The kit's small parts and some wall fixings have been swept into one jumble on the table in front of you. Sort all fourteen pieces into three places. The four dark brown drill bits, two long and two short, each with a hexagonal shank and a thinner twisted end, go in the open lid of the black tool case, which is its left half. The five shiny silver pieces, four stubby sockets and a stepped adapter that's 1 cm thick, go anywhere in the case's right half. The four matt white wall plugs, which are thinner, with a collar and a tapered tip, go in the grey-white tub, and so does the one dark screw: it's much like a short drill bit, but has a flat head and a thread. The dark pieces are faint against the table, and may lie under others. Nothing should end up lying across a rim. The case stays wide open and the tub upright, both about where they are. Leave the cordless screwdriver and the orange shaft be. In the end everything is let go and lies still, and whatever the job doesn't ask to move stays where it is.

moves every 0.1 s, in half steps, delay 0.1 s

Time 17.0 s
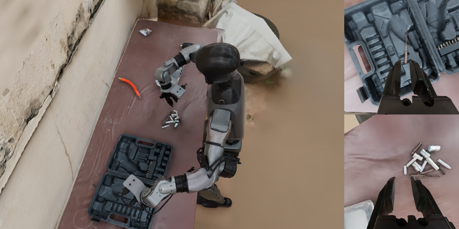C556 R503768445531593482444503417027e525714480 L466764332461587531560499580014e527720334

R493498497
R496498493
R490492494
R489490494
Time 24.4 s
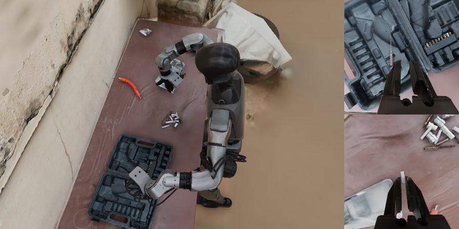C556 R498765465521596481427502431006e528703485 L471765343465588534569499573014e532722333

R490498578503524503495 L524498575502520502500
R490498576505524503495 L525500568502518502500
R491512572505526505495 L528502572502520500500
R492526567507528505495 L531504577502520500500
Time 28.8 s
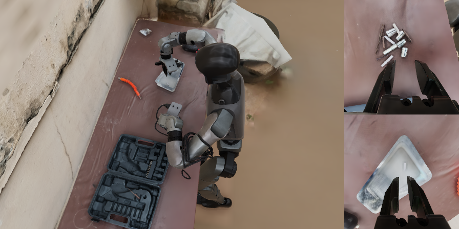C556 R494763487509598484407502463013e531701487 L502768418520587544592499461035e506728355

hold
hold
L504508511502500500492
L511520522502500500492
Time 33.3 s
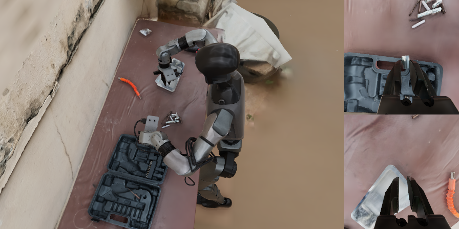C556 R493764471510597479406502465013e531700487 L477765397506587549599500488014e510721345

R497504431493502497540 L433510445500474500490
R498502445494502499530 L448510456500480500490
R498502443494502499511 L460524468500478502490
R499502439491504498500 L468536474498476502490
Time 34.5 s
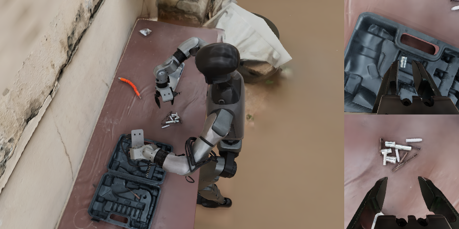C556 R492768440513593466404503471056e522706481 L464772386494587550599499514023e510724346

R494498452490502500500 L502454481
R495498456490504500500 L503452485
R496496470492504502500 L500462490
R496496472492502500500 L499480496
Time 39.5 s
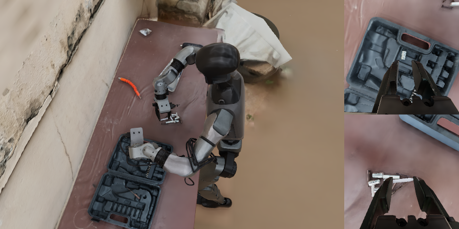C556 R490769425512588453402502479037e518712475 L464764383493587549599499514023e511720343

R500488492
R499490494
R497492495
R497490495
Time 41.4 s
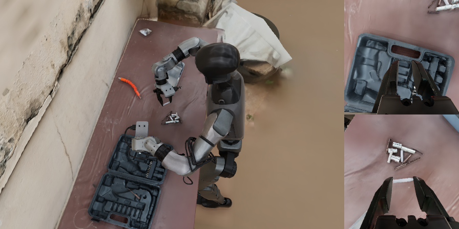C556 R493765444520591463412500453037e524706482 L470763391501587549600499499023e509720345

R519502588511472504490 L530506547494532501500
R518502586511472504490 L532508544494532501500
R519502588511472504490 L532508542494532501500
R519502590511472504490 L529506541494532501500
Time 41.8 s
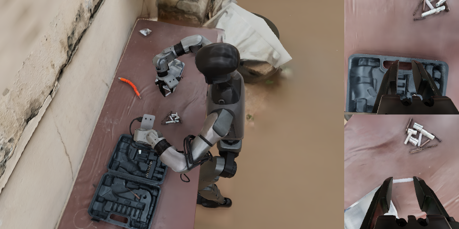C556 R496764460522594472422500437037e526705484 L476764400510588545598499479023e507721349

R519502588509472504490 L527506539494532501500
R519502588509472504490 L526506537495532503500
R519502590509472504490 L528508537495534503500
R520504586509474504490 L526506535495532503500
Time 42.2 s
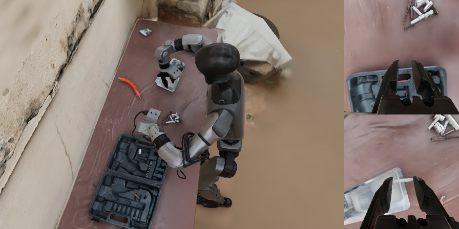C556 R498763474522596480434500425037e526705483 L481764407517590541593499462023e504722353

R520518584510470506490 L526506537495536503500e478490529
R520532584510468506490 L527508539495540503500e476488532
R529530567510476498490 L525510529496532501500
R532538565514472497490e480484484 L529510531498534498500
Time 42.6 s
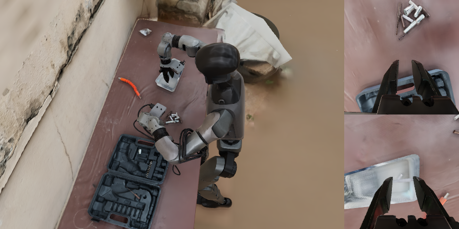C556 R497766483516597484446495416037e522706480 L484765412522591535584501446023e501721357

R533554558516466497490e500502498 L527508531496536501500
R526554544514472497490 L526506537495546505500
R517544529510484498490 L521510532493546508500
R513524522509494496514 L520510528495546507500e481482543
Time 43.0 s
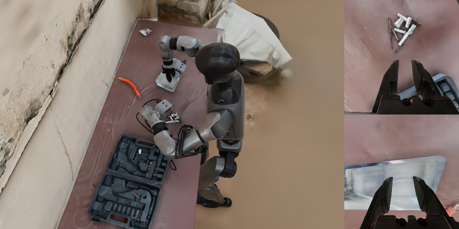C556 R499773489515598490459497409037e520705479 L489766418529591529570500429023e498720363

R514514517507498496509 L520510526495546505500e481478543
R514502517507500496507 L522508524495548503500
R511498514505500497500 L523510524496548501500
R506480509 L516508517497544503500
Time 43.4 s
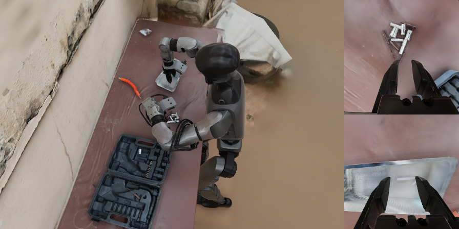C556 R500774490515599493461499408045e520706479 L493767424533593517545500411023e495718371

R506468511 L509506512497540507500
R506466511 L504504509497532507500e492478528
R508472510503500495500 L501502506497522505500e492476522
R510478510503500495500 L505504503498514500500
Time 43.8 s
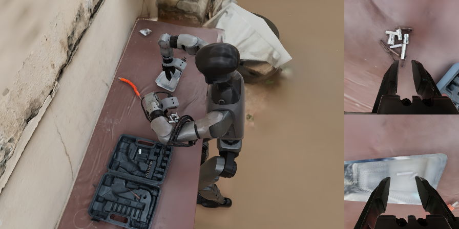C556 R499769491515599493461499408045e521703480 L494767425532594510529501404023e495717375

R511482512503500493500 L509504504500510498500
R511486512503500493500e495482497 L505502505500508500500
R514488515507500492500 L506500507500506500500
R516490517507502494500 L504500507500506502500e494478511
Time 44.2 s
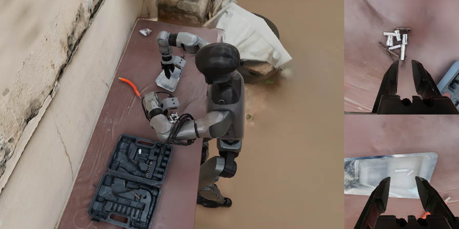C556 R498765490515598492462498407045e520701479 L495768425533594508524500403023e494715377

R513490514505502495500 L503498505500506502500e494476511
R510490510 L505500503
R511496512505502495500 L504504501
R511500514505502495500
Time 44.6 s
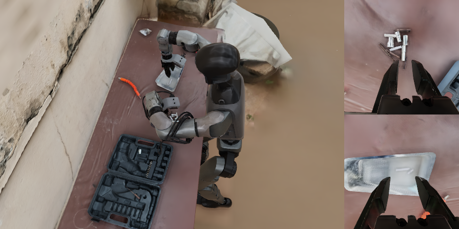C556 R498763490516598492462498408045e520699479 L495768426533594508522501402023e493713378

R511502514505502497500
R512502516505502497500
R511504512
R508504509
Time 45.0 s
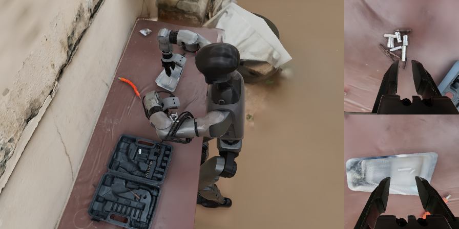C556 R499763491516598493461499408045e520699480 L495768426533594508521500402023e493712378

R508504509
R506502507
R503502505
R503500503
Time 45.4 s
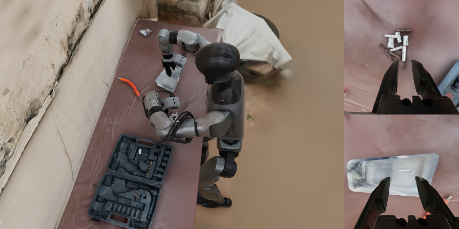C556 R500763491517598493461500408045e520699480 L495768426533594508521501402023e493712378

hold
hold
hold
hold
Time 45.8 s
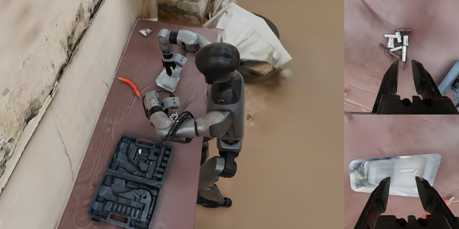C556 R500763492517598494461501408045e520699480 L495768426533594508521501402023e493712378

hold
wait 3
L508512500500502500506
L516526501500500500506
L518536500498500500493
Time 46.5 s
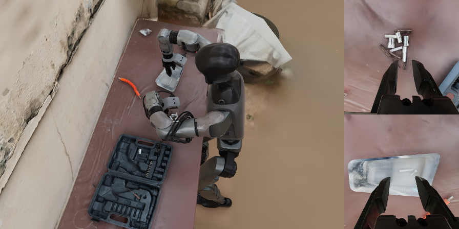C556 R500763492517598494461501408045e520699480 L497769427534594508521501402027e494713379

L516540499498500502490
L508536498498502502493
L501536496
L497530497
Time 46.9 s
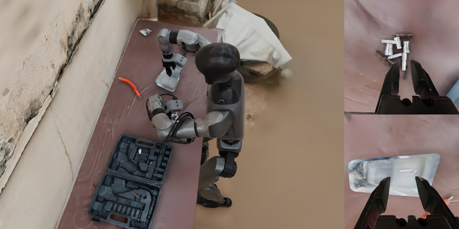C556 R500763492517598494461501408045e520699480 L499775427534594508521501402018e494716379

L497526495
L497520495
L499516496
L499510496498500502482
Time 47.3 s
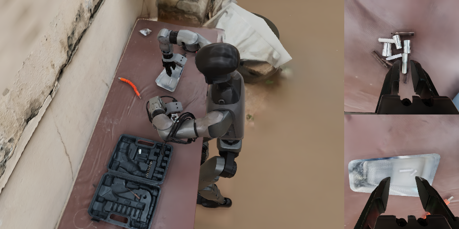C556 R500763492517598494461501408045e520699480 L499778427534594508521501402018e495718380

L499508496498500502482
L499506496498500500492
L499506494498500500492
L499506494498500500492
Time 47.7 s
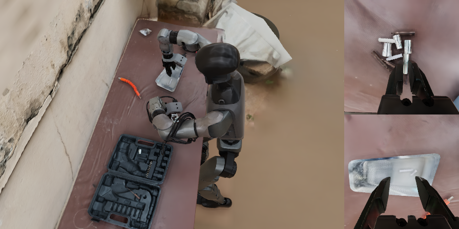C556 R500763492517598494461501408045e520699480 L499778427533594508521501402009e495718380

L501500496
L499494494
L497476495
L493458495
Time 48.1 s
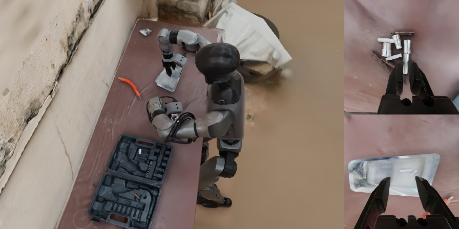C556 R500763492517598494461501408045e520699480 L499778426533594507521500402009e495717380

L484440499
L480434500
L486454501
L496474501
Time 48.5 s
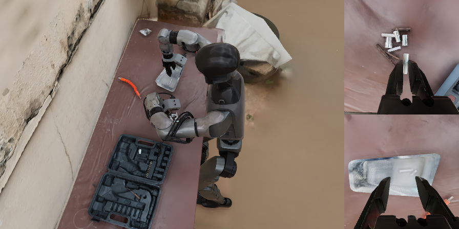C556 R500763492517598494461501408045e520699480 L495769425532595506521500402009e494713379

L500490502
L500492502
L501492504
L499492504
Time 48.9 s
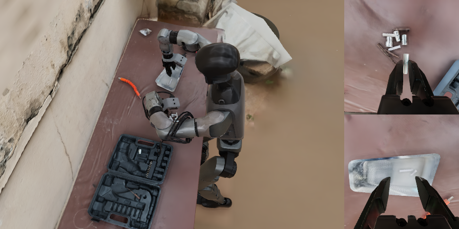C556 R500763492517598494461501408045e520699480 L495768425533594507521499402009e493712378

L498494502
hold
hold
hold
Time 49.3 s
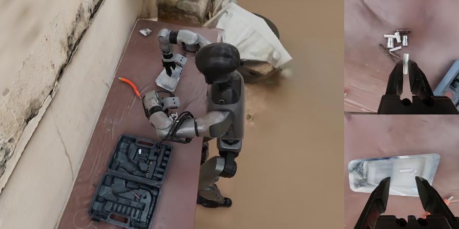C556 R500763492517598494461501408045e520699480 L495767426533594507521500402009e493712377

hold
L490498482500492500492
L479498461500484500492
R497502484500498500500 L471496441500476500492
R495502468500496500500 L472496436500476500492
R490500453 L470496437500476500492
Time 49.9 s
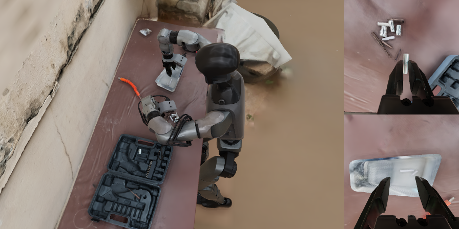C556 R500763491518598495461503408045e521699480 L490766418531594510531500405009e494711371

R485498438496494501500 L470496437502476500492
R481498430497494503500 L470496435502476498492
R484500424497494503500e502484502 L467496431502476498492
R491500449e500484500 L481498457502486498492
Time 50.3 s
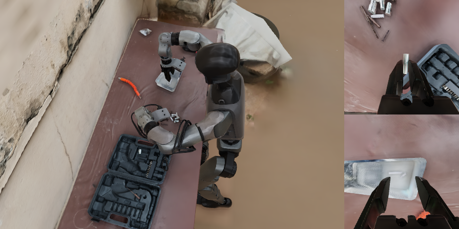C556 R498763482517598496465503406045e523699482 L484765406529595515546500411009e496709361

R495504450498498498500 L478498454502484500492
R495506450498498498500 L474498446502482500492
R488502433496494501500 L462498428500474500492
R488500452 L476500454500484498492
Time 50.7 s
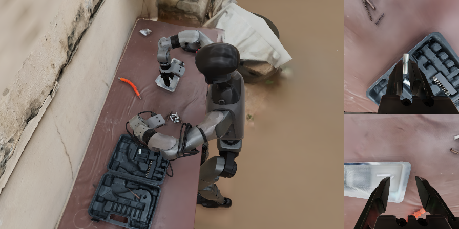C556 R497764474518598496467502406045e522697482 L479765396527594519556501417009e498708356

R489500447498494500475 L475506452500480498492
R487500441498494500475 L473512442500476498492e506498490
R489500437498494500486 L471514441500474500492e506498490
R486500435498494500500 L477530450500472498492
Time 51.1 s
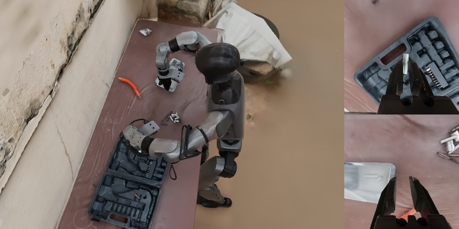C556 R496764464518598497471502404021e520697479 L472765386524594523567501426009e499708353

R484502428498492502500 L483544459500466498492
R485502419496490501500 L489548470498470498492
R485502421498492500500 L494540483498478500492
R486500425498492500500 L498526490498488498514
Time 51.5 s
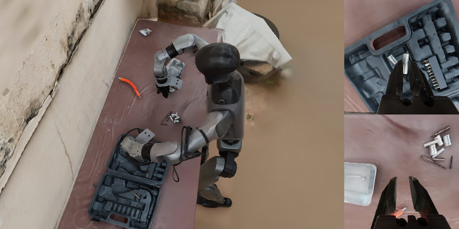C556 R494765453519598498476502403021e516699475 L470771382520594527578501438009e500710353

R484500428498492502500e477518470 L501516494498496498509
R486500434497492503500e479518470 L503506495498498498507
R483498432495492503500 L505502495
R485496438497490503500 L502486491
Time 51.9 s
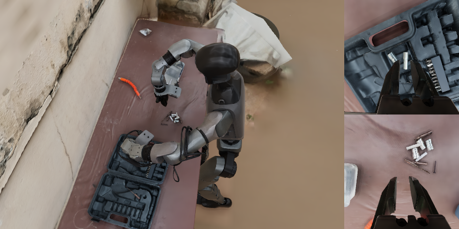C556 R493767443519598499482503402021e512701470 L469772381519594527580501439018e500711353

R483496442497492503500 L497472488
R484496446497492503500 L497460486
R485496450497492503500 L497458488
R488494464497496503500 L500470492
